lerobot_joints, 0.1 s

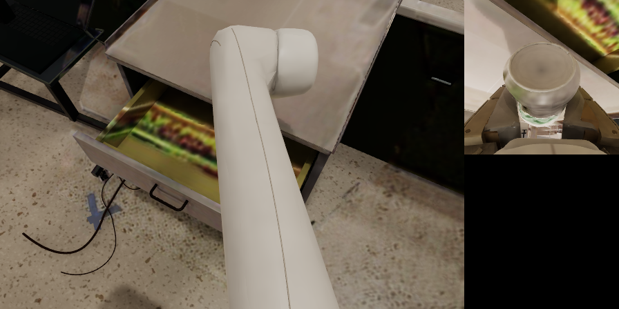R joints 4 20 26 68 -7 55 -188, 691 -49 844, 51 27 -82, -57 81 -8, 57. Camera 279 -222 1330, 45 23 -86, 45 -89 0
{"j1.pos": 4.2, "j2.pos": 19.9, "j3.pos": 25.9, "j4.pos": 67.8, "j5.pos": -7.4, "j6.pos": 54.9, "j7.pos": -187.7, "grip.pos": 35}

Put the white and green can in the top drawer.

{"j1.pos": 4.0, "j2.pos": 17.2, "j3.pos": 26.9, "j4.pos": 71.6, "j5.pos": -9.1, "j6.pos": 53.7, "j7.pos": -183.8, "grip.pos": 10}
